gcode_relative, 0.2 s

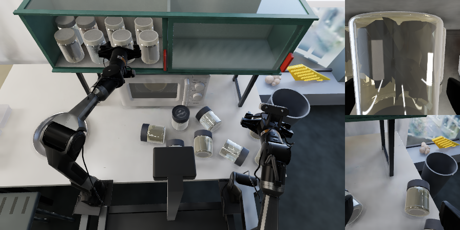R 185 -353 298, 81 -27 -52, -32 -95 0, 98. L 500 182 362, 98 3 -18, -3 100 1, 98. Camera -197 -5 918, 54 -3 -84, -1 -100 2

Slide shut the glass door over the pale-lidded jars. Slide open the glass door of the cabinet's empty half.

T1 G91 G1 X21.9 Y-15.6 Z11.6 A-1.2 B2.5 C0.2 S99.2
T2 G91 G1 X-30.0 Y-0.7 Z1.3 A-1.7 B0.5 C0.6 S99.2
